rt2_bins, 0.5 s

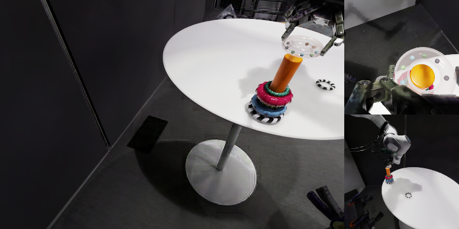R 522 91 218, -17 68 -71, 97 24 0, 85. Camera 284 527 414, 62 -29 -73, -42 -91 1

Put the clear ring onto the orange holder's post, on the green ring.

0 126 131 122 128 128 128 126
